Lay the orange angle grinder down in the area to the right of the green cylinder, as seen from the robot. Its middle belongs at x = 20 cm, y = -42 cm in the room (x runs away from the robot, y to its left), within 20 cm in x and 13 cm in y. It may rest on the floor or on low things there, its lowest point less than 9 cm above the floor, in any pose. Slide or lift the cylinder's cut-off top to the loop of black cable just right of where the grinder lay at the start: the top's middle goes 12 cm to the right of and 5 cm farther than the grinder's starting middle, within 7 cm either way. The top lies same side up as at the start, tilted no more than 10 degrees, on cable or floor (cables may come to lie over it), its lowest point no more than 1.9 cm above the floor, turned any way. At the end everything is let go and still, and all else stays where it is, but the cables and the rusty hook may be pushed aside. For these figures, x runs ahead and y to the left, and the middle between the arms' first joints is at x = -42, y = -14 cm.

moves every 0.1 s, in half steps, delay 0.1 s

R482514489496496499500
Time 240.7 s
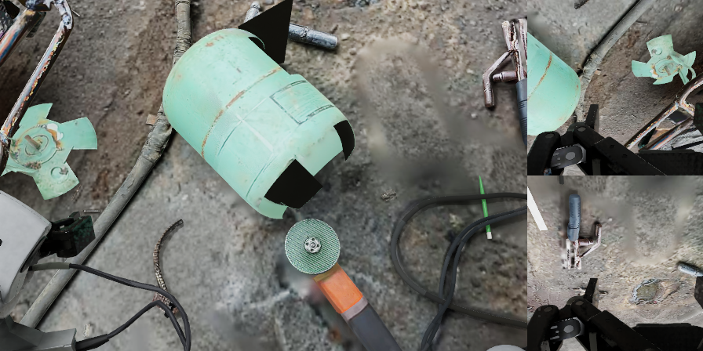C572 R614643315491589545402498483088e622598165 L433641280489588547402497482087e472600135

R463528477494494497500
R436546462492490497500
R425554452491490494500
R418560447489488496500
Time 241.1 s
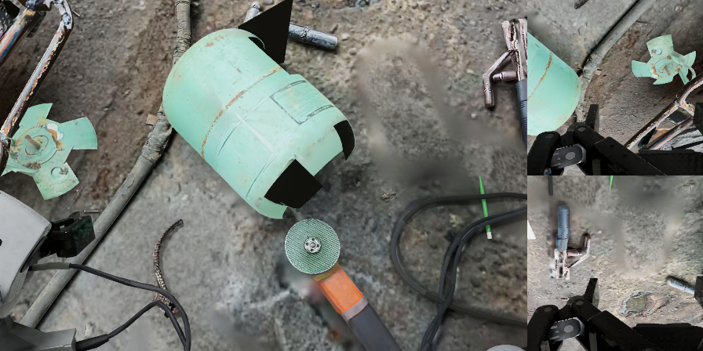C572 R605650309491591540403500477088e624600164 L433641280489588547402497482087e472600135

R418558449487488496500
R418560449487488496500
R415560450489488494500
R417560451489488494500
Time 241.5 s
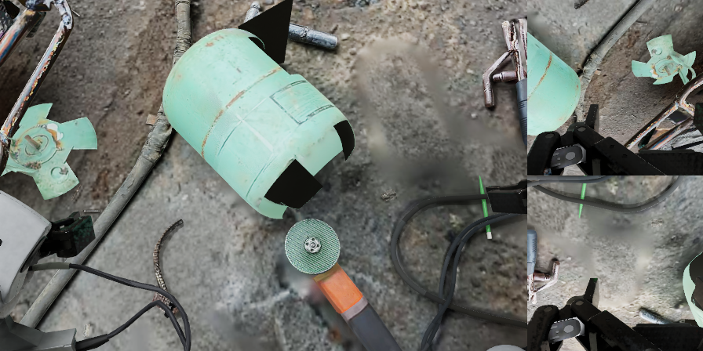C572 R588663298491595530405502467088e630601164 L433641280489588547402497482087e472600135

R417560451489488496500
R417560453487488496500
R415562452487488494500
R415562452489488494500
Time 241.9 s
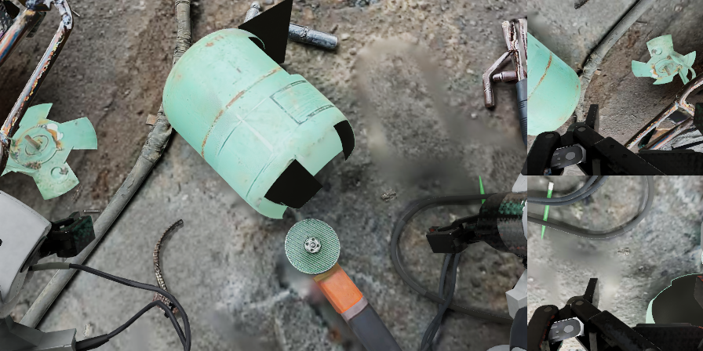C572 R571676287493598520409502458088e634596170 L433641280489588547402497482087e472600135

R415558452489488496500
R417560451487488496500
R417564453487488496500
R420570457489488496500
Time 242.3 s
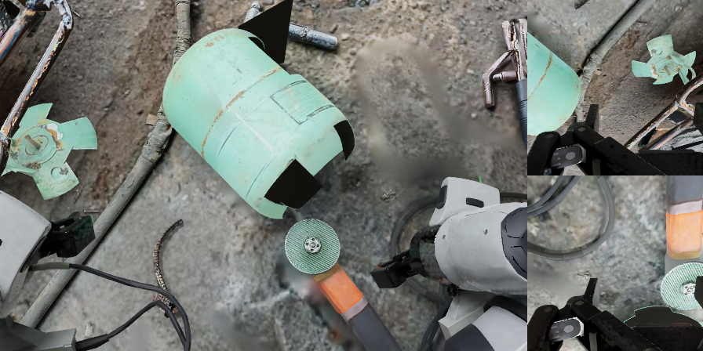C572 R554689276496599511414502449088e631585184 L433641280489588547402497482087e472600135

R424572458489488496500
R439572467489490494500
R452568475491492496500
R477554492494494497500
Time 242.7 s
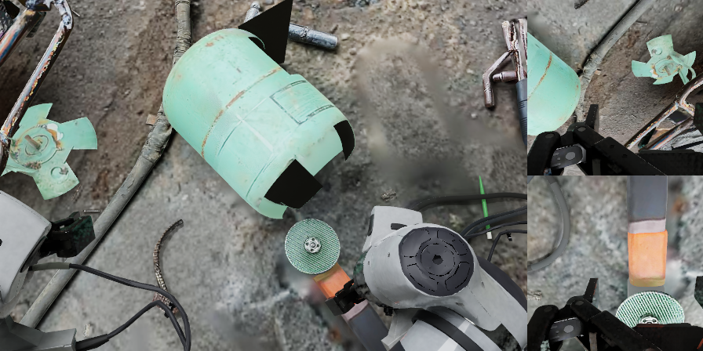C572 R541704268499600502419500442088e618575202 L433641280489588547402497482087e472600135

R494542499
R499518504
R498506502
R500498500
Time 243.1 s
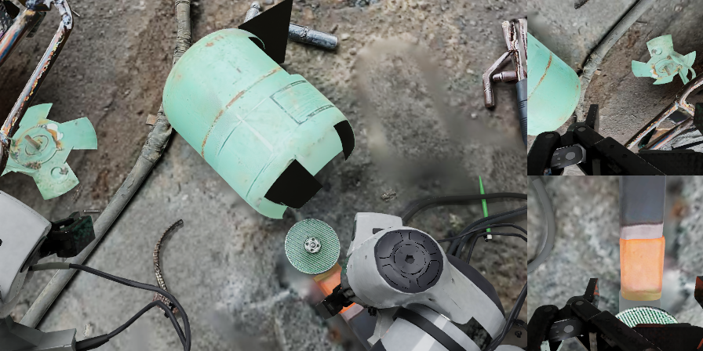C572 R539711267500600500420500440088e611573210 L433641280489588547402497482087e472600135

hold
hold
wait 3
R496526499
R492550499
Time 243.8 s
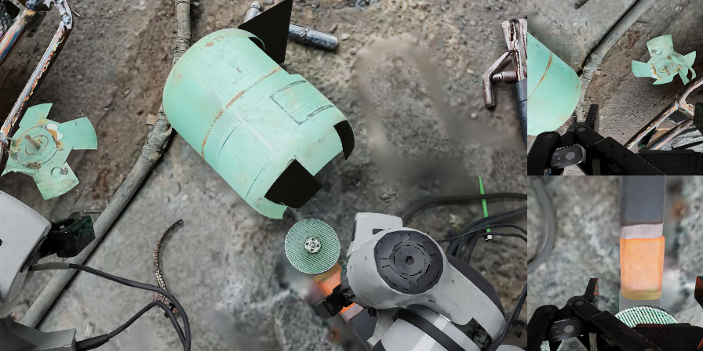C572 R539712267500600500420500440088e610573212 L433641280489588547402497482087e472600135

R488572500
R489574502
R492546501
R494536501
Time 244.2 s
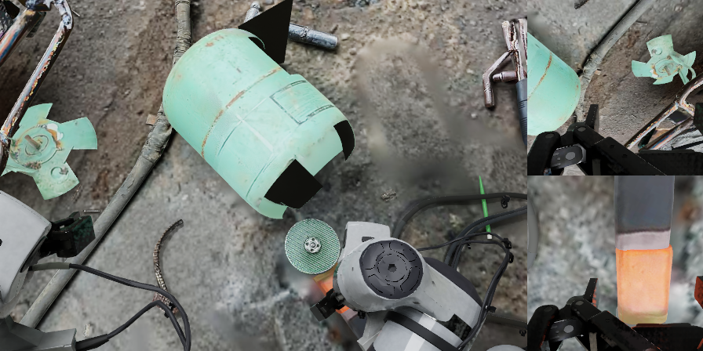C572 R538725266500600500420500440088e601573225 L433641280489588547402497482087e472600135

R495534503
R496540499
R496534501
R497512504500498502460
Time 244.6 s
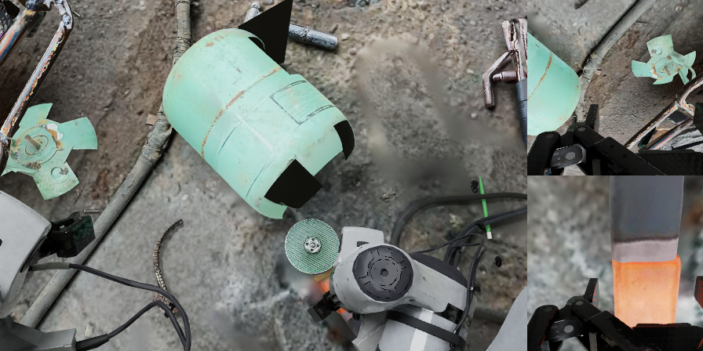C572 R537732266500600500420500440088e597574236 L433641280489588547402497482087e472600135

R496502499500498500460
R498500500500500500460
R498500500500500500460
R498500500500500500460
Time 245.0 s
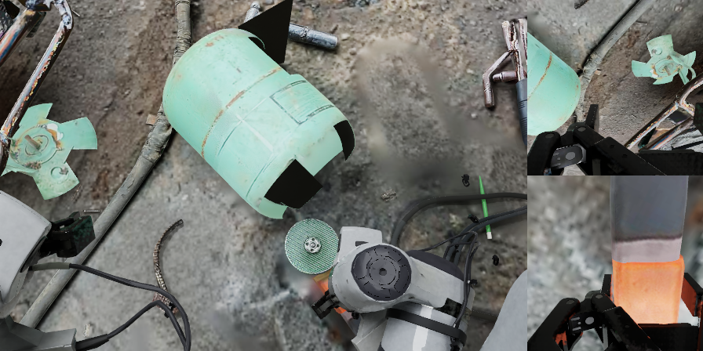C572 R537733267500600500420500440061e596575238 L433641280489588547402497482087e472600135

R496502497498500502460
R496502497498500502460
R496502497500500502460
R496502497
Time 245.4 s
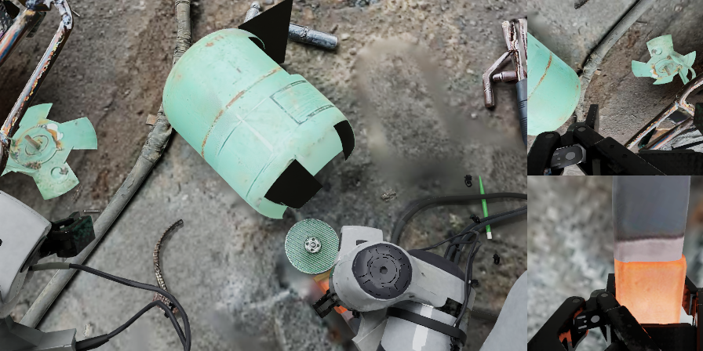C572 R537733267500600500420500440057e596575238 L433641280489588547402497482087e472600135

R496502497
R496502497
R496502497
R501474494
R504446489
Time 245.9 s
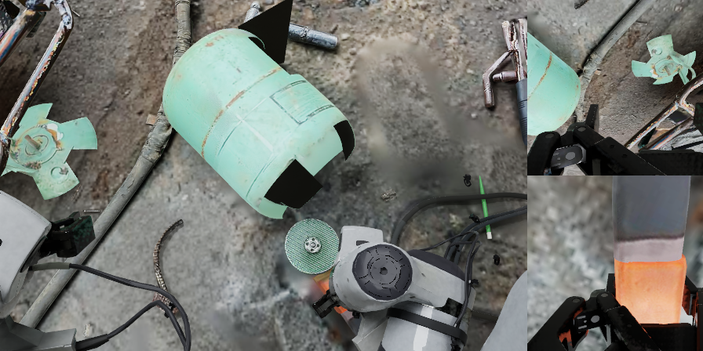C572 R537733266500600500420500440057e598575235 L433641280489588547402497482087e472600135

R511406486
R510384488
R505428493
R501478504
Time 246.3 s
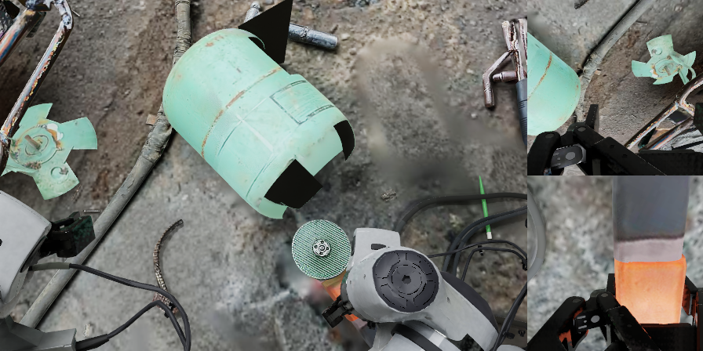C572 R540716263500600501420501440057e607573212 L433641280489588547402497482087e472600135

R496506511
R492496513
R490484508
R491486504
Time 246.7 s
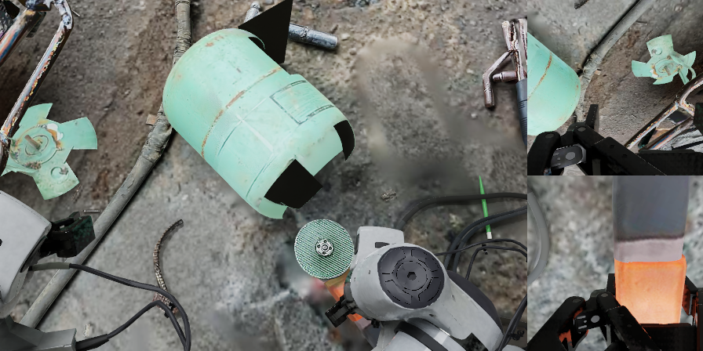C572 R540717263500600500420500440057e609573210 L433641280489588547402497482087e472600135

R497492504
R497496504
R497498504
hold
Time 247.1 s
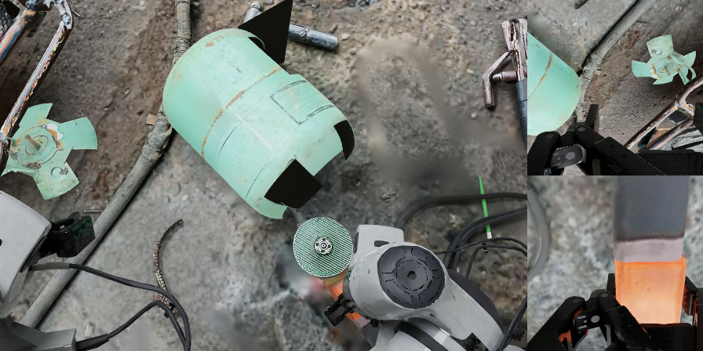C572 R540715264500600500420500440057e610573209 L433641280489588547402497482087e472600135

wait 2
R514498513
R530498526500502500490
R555496546500506500490
R567496557500506500490
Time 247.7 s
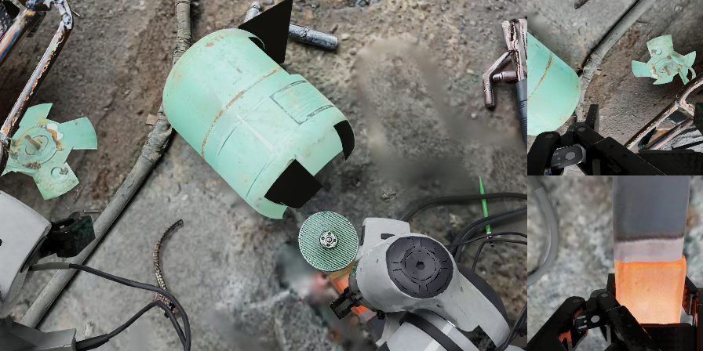C572 R544715267500600500419500441057e610573209 L433641280489588547402497482087e472600135

R578496565500506500490
R581496569500506500490
R583496572500506498490 L494520509502494502460
R580494573500506498490 L486542520505490507460
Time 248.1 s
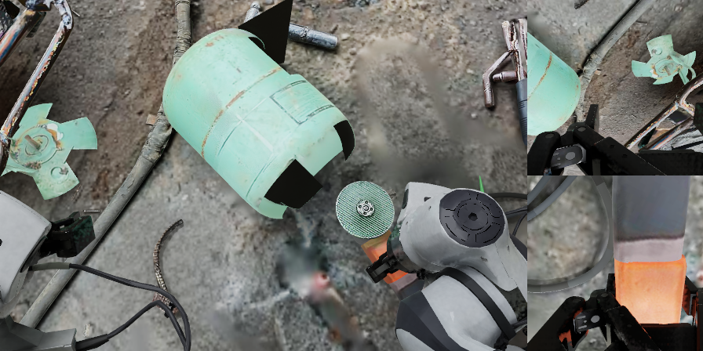C572 R560714281500600500416500445057e612573209 L433641280489588547402497482085e472600135

R576496577500506500490 L480566533506484511460
R571498580500506500490 L477574537508480512460
R561500588500506500490 L475574538508480512466
R552500593500506500490 L475574536510482512476
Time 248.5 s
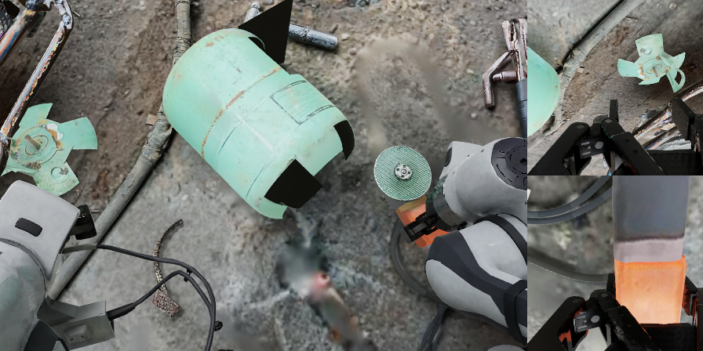C572 R578714299500600500413500450057e610572217 L428656287476584549405491469044e478593144

R541500599500506500490 L475574538508482512486
R537502602498506500490 L475574538508480514500
R524504604498506500490 L473572540508480514500
R515504606500508500490 L471572539510480514500
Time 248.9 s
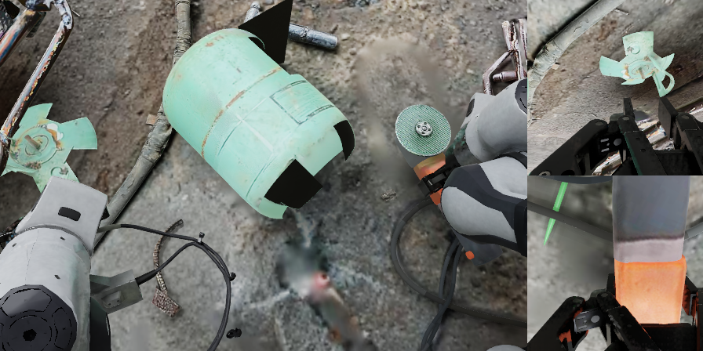C572 R585714318500600500411500454057e609572232 L424670294464579549411486457029e484584160

R501504606500508500490 L469570539508480512500
R493506604498506500490 L468570543508482512500
R487508605498506500490 L467566547508482514500
R487510607500506500490 L465572547510480514500e589558693
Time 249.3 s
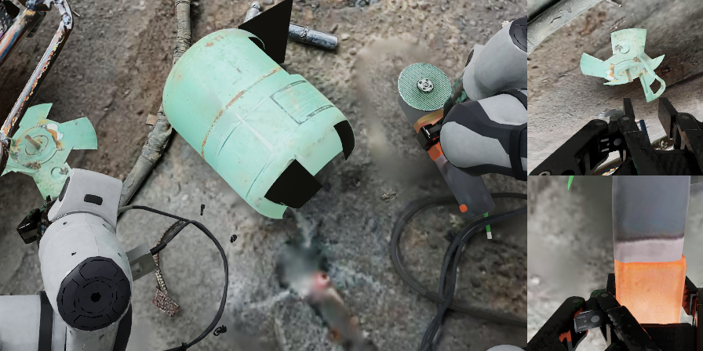C572 R586715340500600500409500460057e611576251 L418683301452573548418482445029e496579192

R486516603 L460584552510476514500e590584701
R486524601498502500490 L453594557510474514500e583610704
R484536587 L446602561510474514500e571628696
R485544574 L440606562510474514500e555640681
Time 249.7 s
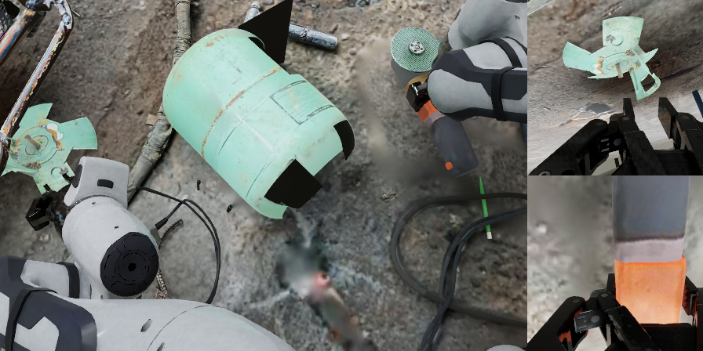C572 R585719362500600500407500462057e611585269 L412692309441566546427480435029e509590218

R488548543 L443592557508478510500e531624644
R490546523 L453570548507484507500e512596602
R493536503 L474530534504494503500
R492528499 L487510518
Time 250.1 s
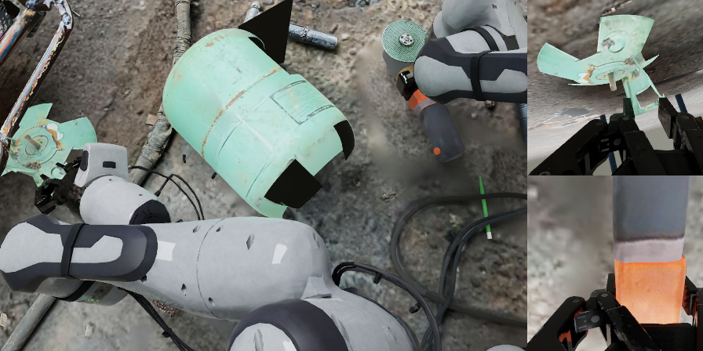C572 R584729371500600500407500462057e610593280 L401707319431559541437478425029e515611243

R492518497 L493506505
R492516497 L495506505
R492508497
R492504497
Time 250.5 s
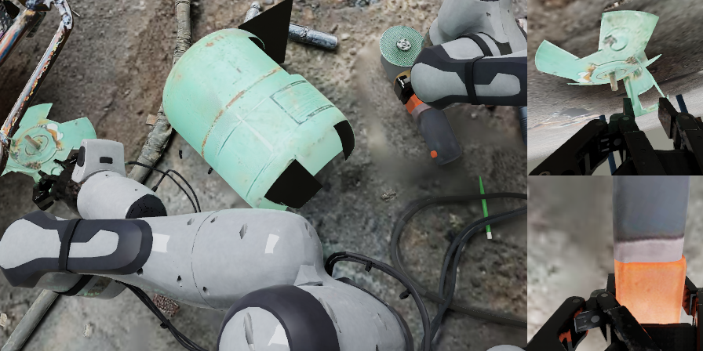C572 R584733371500600500407500462057e610595282 L400708320431560541438479425029e514612245

R492502497
R492502497
R492502497
R492502497
R494500497
R496500497
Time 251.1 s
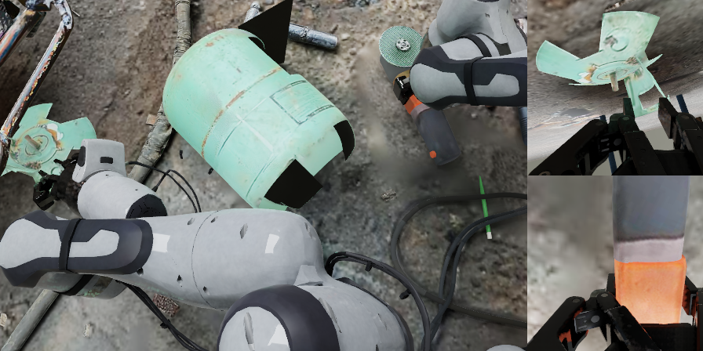C572 R583733371500600500407500462057e610595282 L400708320431560541437479425029e514612246

R496500497
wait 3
R498500498500500500531 L489508514500494502500
R500498498500500500531 L477516526498490502500
R500496498500500500531 L466524543498484502500
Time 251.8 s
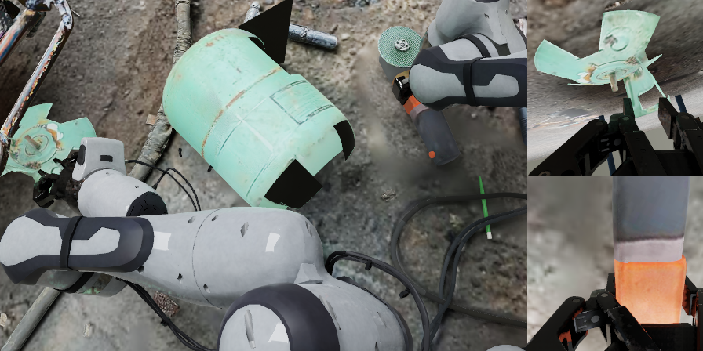C572 R583732372500600500408500462062e610595282 L399709322430559539439478424029e513613247

R505504495498502500522 L462526544500482500500
R504484499500500500513 L461528546500482502500
R502458500 L465530547498484502500
R505424495 L465528547498482502500
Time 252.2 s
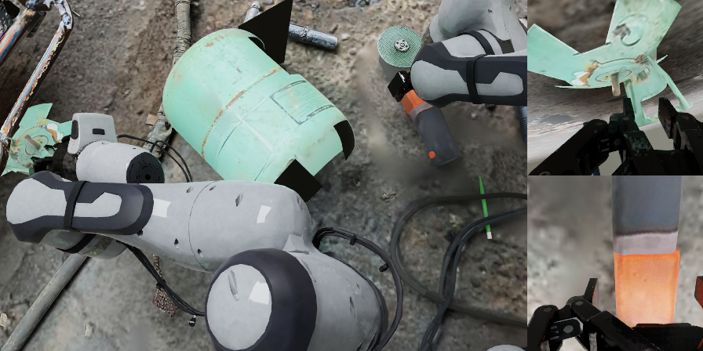C572 R583727372500600501407500462088e610592279 L391715331425559530449477417029e509619254

R507414493 L463524546498482502500
R526416490 L462526542498482502500
R541424485 L465530538500484502500
R560444480 L471528527500490500500
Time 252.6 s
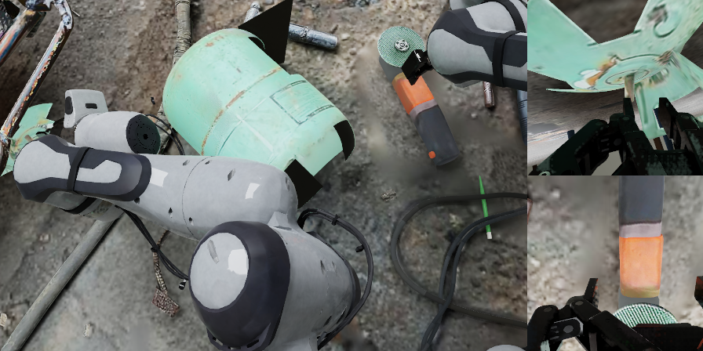C572 R585708371500600501407500462088e611585269 L383720339421559519460475412029e504626262

R567456478 L476526518500494500500
R556474482 L482520507
R543482487 L485514505
R519498495 L491510503
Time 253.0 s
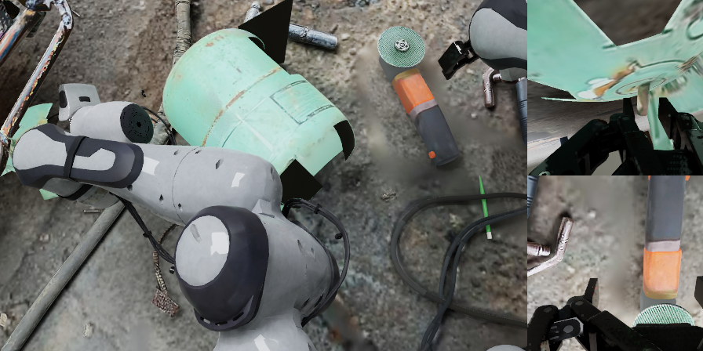C572 R597697367500600501407500462088e614580260 L378725342420558516463474411029e500631266

R508506499 L493508503
R502510500 L497504504500500500470
R502510500 L500502502500500500470
R502510500 L500500500500500500473
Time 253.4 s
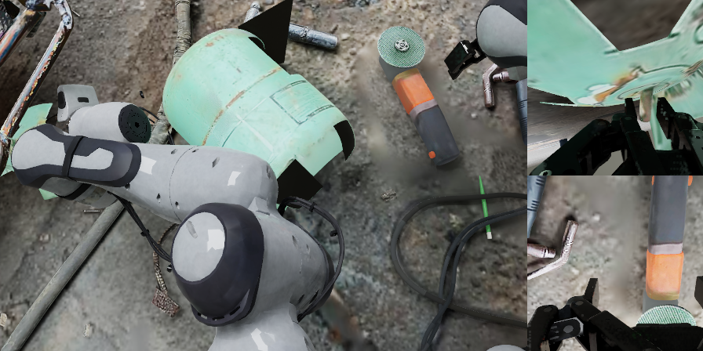C572 R599696366500600500407500462088e614579259 L377727343420558516463474411021e499633267

R502510502 L498500500500500500483
R502506502 L500498500502500500488
R502504502 L500498500502500500488
L500498500502500500488
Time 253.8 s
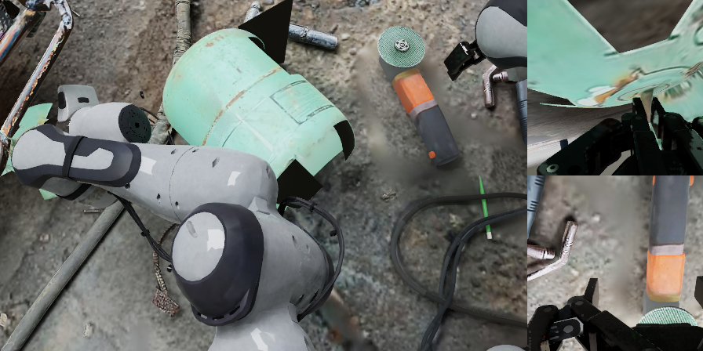C572 R599698366500600500407500462088e614579260 L377727343420558516463474411011e499633267

hold
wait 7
L504490499
L511480496
L521470484498502500490
